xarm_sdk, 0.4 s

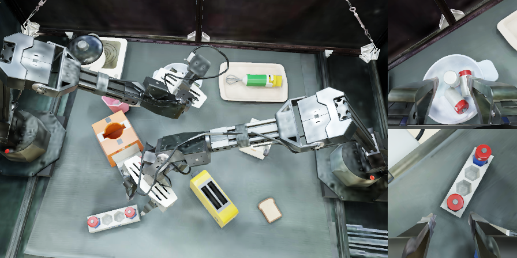R -163 118 70, -37 32 -87, 67 75 -1, 42. L 224 38 84, 81 0 -58, -30 -86 -41, 38. Camera -305 -25 877, 41 1 -91, 7 -100 2
right.set_servo_cartesian([-162.6, 118.2, 69.7, -179.2, -29.4, 137.9])
right.set_gripper_position(592)
left.set_servo_cartesian([224.4, 38.5, 84.3, -144.9, -44.5, -45.4])
left.set_gripper_position(545)

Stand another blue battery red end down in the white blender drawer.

right.set_servo_cartesian([-170.7, 127.7, 68.4, -180.1, -30.4, 138.1])
right.set_gripper_position(599)
left.set_servo_cartesian([224.4, 38.5, 84.1, -144.8, -44.5, -45.4])
left.set_gripper_position(546)
